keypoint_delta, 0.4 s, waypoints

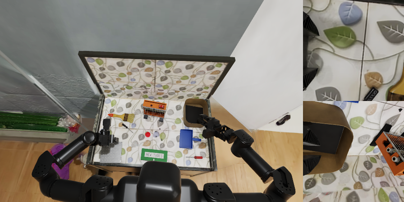R 339 1128 430, -46 57 68, 3 -75 66, 17. L -283 1252 301, 0 99 16, 100 0 1, 59. Camera 1262, 0 90 44, 100 0 0

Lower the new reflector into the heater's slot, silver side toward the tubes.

R500500500500504497500497503 L500502470504501497495500500
